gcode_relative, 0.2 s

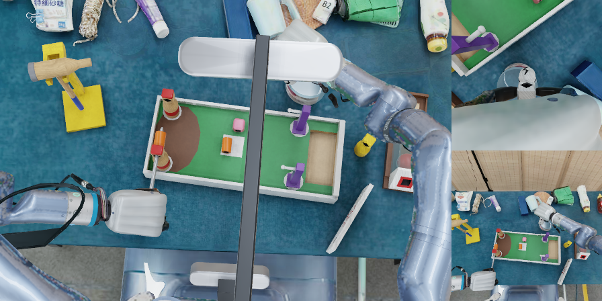R 549 -110 151, -1 0 -100, 62 78 -1, 23, tips -6 97 114, -22 114 143, -25 79 89, -39 79 74, -58 82 68. L 210 176 132, 0 4 -100, -9 -100 -4, 25, tips 3 96 120, 24 117 144, 24 77 86, 39 75 74, 56 75 66. Camera 32 7 1244, 28 2 -96, 6 -100 0

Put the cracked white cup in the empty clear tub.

T1 G91 G1 X11.1 Y-25.3 Z-5.1 A0.0 B-0.5 C-3.5 S0.0
T2 G91 G1 X0.0 Y0.0 Z0.0 A0.0 B0.0 C0.0 S0.0
